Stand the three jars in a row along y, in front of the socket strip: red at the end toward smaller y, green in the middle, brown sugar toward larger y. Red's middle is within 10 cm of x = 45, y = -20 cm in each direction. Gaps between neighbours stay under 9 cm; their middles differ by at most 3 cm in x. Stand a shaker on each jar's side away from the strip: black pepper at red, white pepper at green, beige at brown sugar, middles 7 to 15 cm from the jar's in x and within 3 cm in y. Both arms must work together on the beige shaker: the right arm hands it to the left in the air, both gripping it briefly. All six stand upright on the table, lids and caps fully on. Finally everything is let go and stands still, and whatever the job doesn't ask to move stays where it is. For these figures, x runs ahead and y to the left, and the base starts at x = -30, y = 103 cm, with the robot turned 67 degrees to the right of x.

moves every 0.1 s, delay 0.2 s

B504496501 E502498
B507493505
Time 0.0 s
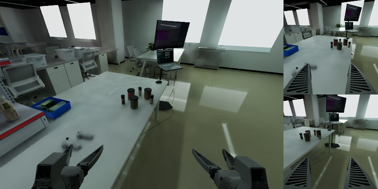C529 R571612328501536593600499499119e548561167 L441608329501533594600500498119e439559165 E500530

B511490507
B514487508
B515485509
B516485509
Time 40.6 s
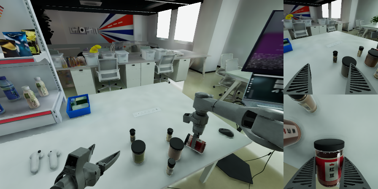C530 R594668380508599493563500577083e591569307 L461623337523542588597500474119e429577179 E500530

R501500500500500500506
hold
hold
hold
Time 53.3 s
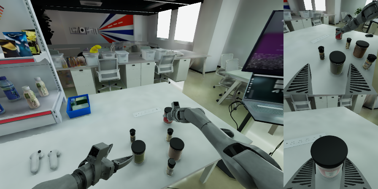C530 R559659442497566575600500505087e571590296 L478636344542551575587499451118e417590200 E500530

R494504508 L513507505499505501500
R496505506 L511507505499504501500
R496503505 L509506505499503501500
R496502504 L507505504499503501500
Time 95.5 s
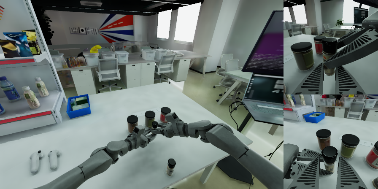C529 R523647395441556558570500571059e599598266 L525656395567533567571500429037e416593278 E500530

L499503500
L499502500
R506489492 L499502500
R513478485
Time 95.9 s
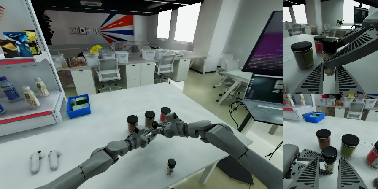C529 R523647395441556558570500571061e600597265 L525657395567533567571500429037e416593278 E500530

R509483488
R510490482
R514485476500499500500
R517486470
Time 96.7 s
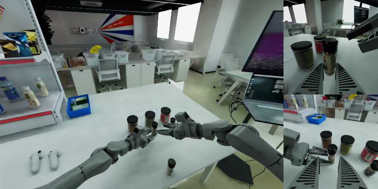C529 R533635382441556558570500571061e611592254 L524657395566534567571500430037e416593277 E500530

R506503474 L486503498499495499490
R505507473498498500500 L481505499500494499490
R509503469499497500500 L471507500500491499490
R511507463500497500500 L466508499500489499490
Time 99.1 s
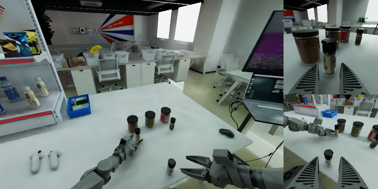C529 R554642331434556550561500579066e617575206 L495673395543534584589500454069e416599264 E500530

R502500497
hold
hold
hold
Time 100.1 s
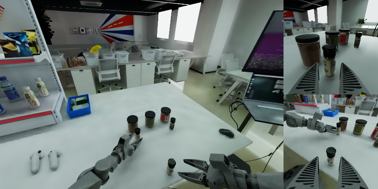C529 R551649331434557549560501580066e616577207 L494666393543533584589500454069e412597261 E500530

R488520518 L492481481
R487521517 L490477479
R491515515 L493483482
R494509513 L493483482e487490483
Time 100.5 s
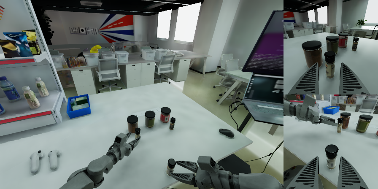C529 R544660335434557549560501580066e614583213 L491656387543533584589500454069e404593254 E500530

R494510510 L491478481e485487480
R495507508 L496485482
R498502506501500501460 L496488482
R500500503501500500460 L493485484
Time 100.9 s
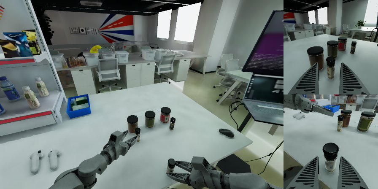C530 R541665339434556550560500580066e612587217 L487646381543533584589500454069e398588248 E500530

R499500501500500500468 L496491487
R499492500500500500476 L500500493
R499485500500500500476 L500503497
R499484500500500500476 L500503498
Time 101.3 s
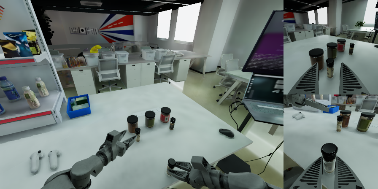C530 R541665340434556550560500580039e612588218 L485641376543533584589500454069e394584244 E500530

R498491499 L500502499
R499492500 L500502499
R499491501 L500502499
R499491500
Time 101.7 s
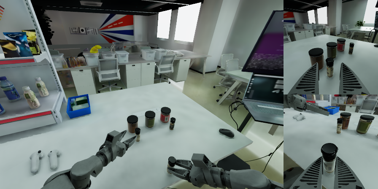C530 R541660340434556550560499580039e613586217 L485641376543534584589500454069e394584244 E500530

R499492500
R499493500
R499493500
R499493500
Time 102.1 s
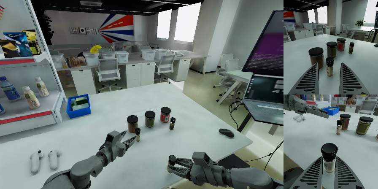C530 R541658340434556550560499580039e614585217 L485641376543534584589500454069e394584244 E500530

R499494500
R499496501
R499498501
R499498501
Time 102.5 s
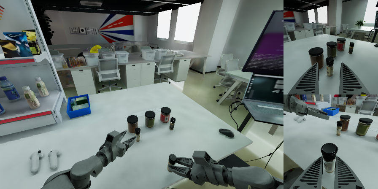C530 R541656340434556550560499580039e615584216 L485641376543534584589500454069e394584244 E500530

R499498501
R499498501
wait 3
R498499514
R495499528
R495499537
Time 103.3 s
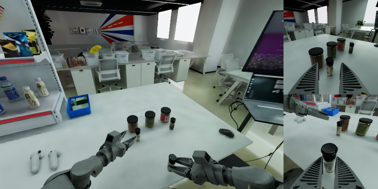C530 R541656340434556550560500580039e615584216 L485641376543534584589500454069e394584244 E500530

R495498540
R496497537
R495496538
R494497538
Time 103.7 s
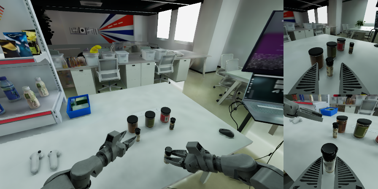C529 R538656353434556550560500580039e613590229 L485641376543534584589500454069e394584244 E500530

R496497538
R496497538
R495498539
R495497538
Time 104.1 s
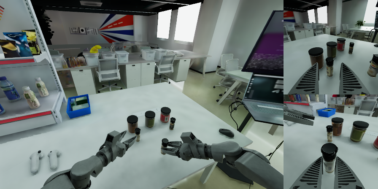C529 R536656367434556550560500580039e609595242 L485641376543534584589500454069e394584244 E500530

R495497538
R494499538
R494499536
R494499537
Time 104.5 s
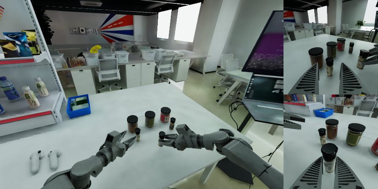C529 R534656381434556550560500580039e604597255 L485641376543534584589500454069e394584244 E500530

R493501538
R493500537
R493502533
R494505528
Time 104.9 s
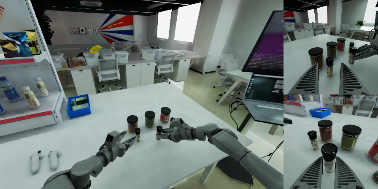C529 R531658395434556550560500580039e597598268 L485641376543534584589500454069e394584244 E500530

R494505522
R495504518
R496503512
R497505508
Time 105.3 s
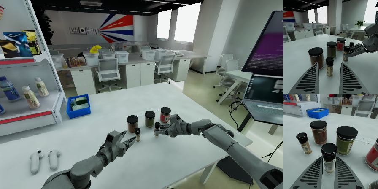C529 R530660405434556550561500579039e590597278 L485641376543534584589500454069e394584244 E500530

R497508504
R498509503
R498507502
R498506501
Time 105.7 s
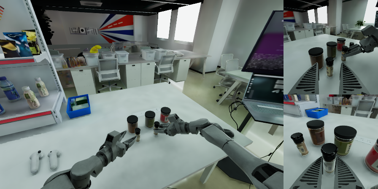C529 R529662408434556550561500579039e587596282 L485641376543534584589500454069e394584244 E500530

R498507501
R498507501
R498506501
R498504500500499500531
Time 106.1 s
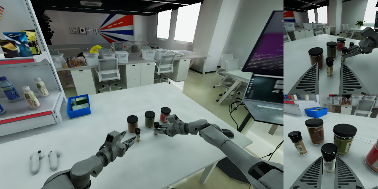C529 R529664409434556550561500579039e585596283 L485641376543534584589500454069e394584244 E500530

R498502499500499500531
R498502498500499500524
R498502498500499499505
R499502498
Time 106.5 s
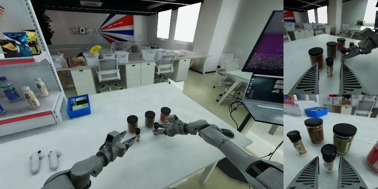C529 R529665410434555550561500580066e584596284 L485641376543534584589500454069e394584244 E500530

R499502498
R500502499
hold
hold
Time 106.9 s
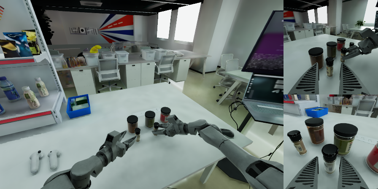C529 R528665410434556550560500580068e585596284 L485641376543534584589500454069e394584244 E500530

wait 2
R508487494
R515474488
R523462483
R526458479
R528456477
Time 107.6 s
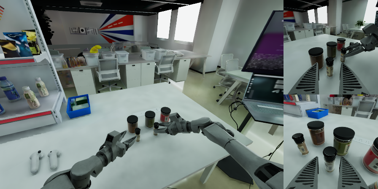C529 R532657407434556550560499580068e591595280 L485641376543534584589500454069e394584244 E500530

R528456476
R527457477
R527458477
R523464480
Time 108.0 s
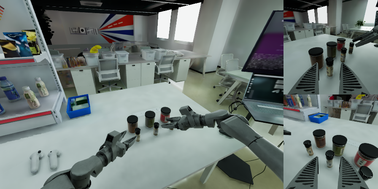C529 R543638399434555550560499580068e604591272 L485641376543534584589500454069e394584244 E500530

R519471482
R509485489
R502497495e499502497
R499499497e497504499
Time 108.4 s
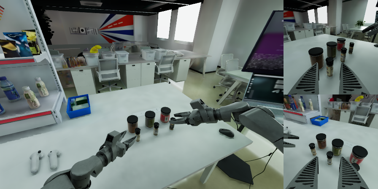C529 R552624393434556550560499580068e613586267 L485641376543534584589500454069e394584244 E500530

R499499499
hold
hold
hold
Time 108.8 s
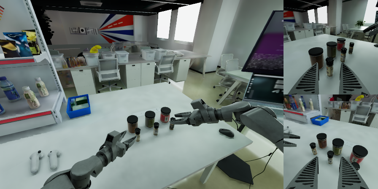C529 R552624392434556550560500580068e613587267 L485641376543534584589500454069e394584244 E500530

hold
hold
hold
hold
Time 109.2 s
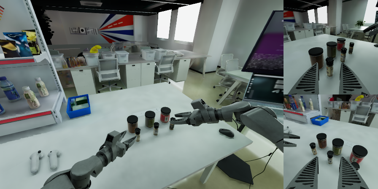C529 R552624392434556550560500580068e613587267 L485641376543534584589500454069e394584244 E500530

hold
hold
hold
hold
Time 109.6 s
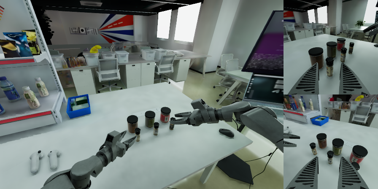C529 R552623392434556550560500580068e613587267 L485641376543534584589500454069e394584244 E500530

hold
hold
hold
hold
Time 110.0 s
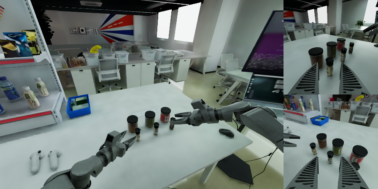C529 R552623392434556550560500580068e613587267 L485641376543534584589500454069e394584244 E500530

done
